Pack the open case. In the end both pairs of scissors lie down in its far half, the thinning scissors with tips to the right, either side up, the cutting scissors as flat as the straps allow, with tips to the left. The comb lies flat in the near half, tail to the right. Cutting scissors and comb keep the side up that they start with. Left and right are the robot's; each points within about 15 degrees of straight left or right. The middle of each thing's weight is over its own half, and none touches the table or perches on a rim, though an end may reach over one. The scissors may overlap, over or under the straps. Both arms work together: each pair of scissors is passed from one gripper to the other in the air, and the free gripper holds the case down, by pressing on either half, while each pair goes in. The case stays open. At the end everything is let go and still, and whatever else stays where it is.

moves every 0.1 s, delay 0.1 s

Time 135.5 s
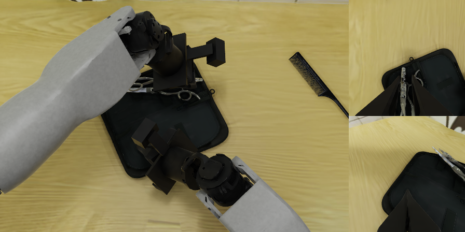C569 R480746327434562543555501584000e587709221 L507743361544590501502500400025e413687279

R503504500 L500504504
R503504500 L501503502
R502504500
R503504500 L502499500
R503504500 L502499500
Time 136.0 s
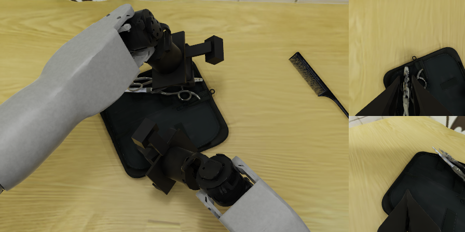C569 R480746327434562543555501584000e587709221 L506744362544590501503500400025e414687279

R502504500 L501499500
R503504500
R503504500
R502504500
R502504500
R503504500
R503504500
R502504500
R502504500
R503504500 L501500499493500499500
R503504500 L502501499487500499500
R502504500 L503500502485499499500
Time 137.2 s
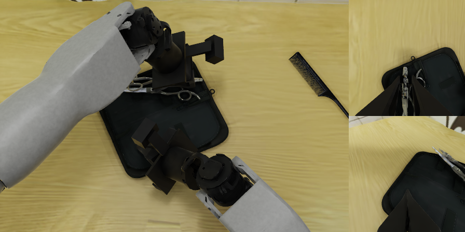C569 R480746327434562543555501584000e587709221 L506745361544589493502491400025e416686281

R503504500 L505498503485500499500
R503503500 L506499502488500499500
R502504500 L504500502492499499500
R502504500 L502500500495500499500
R503504500 L502500499
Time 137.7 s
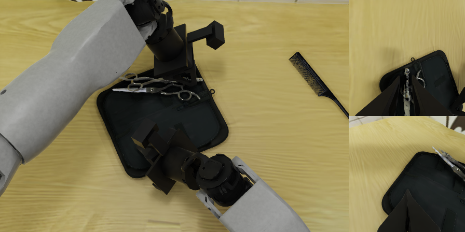C569 R480746328434562543555501584000e587709221 L507745362545586477502473404025e421683287

R503504500
R502504500
R502504500
R503504500
R503504500
R503504500
R502504500
R502504500
R503504500
R503504500
R502503500
R503504500 L500500500500500500474
R502504500 L500500500500500500474
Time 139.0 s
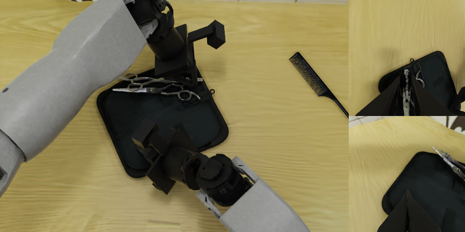C569 R480746328434562543555501584000e587709221 L508745362545586476502472404012e422683288

R502504500 L500500500500500500488
R503504500 L500500500500500500489
R503504500 L500500500500500500489
R503504500
R502504500
R502504500
R503504500
R503504500
R502504500
R502504500
R503503500
R503504500
R502504500
R502504500
R503504500
R503504500
R503504500 L500497500
R502504500 L500495500
R502504500 L500493500503500501490
R503504500 L499491499505499501490
